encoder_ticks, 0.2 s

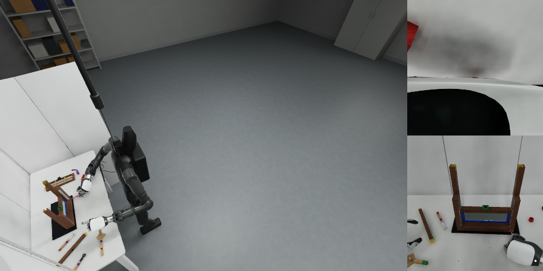R joints -20 -40 48 -2 -117 -5 -17, 456 -118 21, 68 -2 -73, 3 100 0, 14, tips -57 135 171, -52 172 165, -41 122 106, -58 127 97, -85 124 93. L joints 11 19 10 -23 33 -5 -3, 403 265 170, 66 -61 -44, 69 25 68, 51, tips -5 116 188, -5 188 182, 5 124 115, 24 130 113, 45 130 116. Camera -29 1224 1692, -37 -59 -72, -84 53 0
1819,1595,2598,2025,721,1987,1855,14,-57,135,171,-52,172,165,-41,122,106,-58,127,97,-85,124,93,2173,2269,2163,1783,2427,1993,2018,51,-5,116,188,-5,188,182,5,124,115,24,130,113,45,130,116

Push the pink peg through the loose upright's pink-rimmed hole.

1805,1595,2610,2035,724,1999,1856,0,-58,135,171,-52,172,165,-41,122,106,-58,127,97,-85,124,93,2173,2269,2163,1783,2427,1993,2018,50,-5,115,188,-5,189,182,5,124,115,24,130,113,45,130,116
